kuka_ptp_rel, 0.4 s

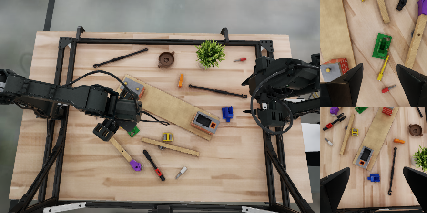R joints 0 66 89 -85 0 -1, 2 -242 313, 1 46 -89, 100 0 1, 80. L joints -7 93 79 -69 0 27, -40 152 156, -1 -13 -99, -83 55 -6, 48. Camera -170 12 913, 23 1 -97, 2 -100 0

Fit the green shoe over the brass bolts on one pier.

L: PTP_REL {A1 -1.98, A2 8.63, A3 -2.93, A4 5.30, A5 0.21, A6 8.71}
L: GRIP(48.0)
